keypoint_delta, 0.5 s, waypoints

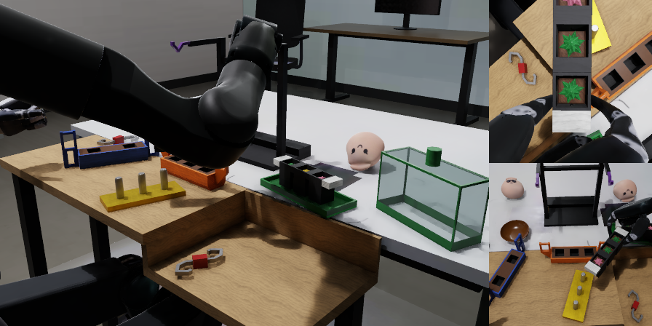R -54 269 930, -33 94 -7, -13 3 99, 35, tips -3 92 169, -5 145 185, -15 93 120, -33 96 122, -55 97 119. L -426 251 1076, 92 -14 -37, 29 -36 88, 90, tips -3 89 162, -3 198 157, 8 104 106, 27 105 107, 46 109 110. Camera 418, 0 34 94, 100 1 0

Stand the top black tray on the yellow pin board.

R404534530512502512507499439i500500500
